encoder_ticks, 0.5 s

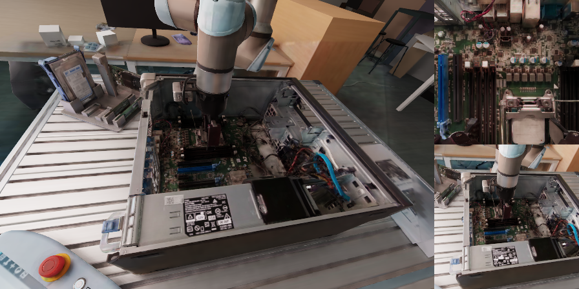R joints 57 -93 142 -140 -88 -122, 356 -71 43, 2 0 -100, -100 1 -2, 87. Camera 693 -158 410, -63 23 -75, 20 97 13
2696,985,3664,452,1042,658,87

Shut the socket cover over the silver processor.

2692,995,3667,438,1042,655,87
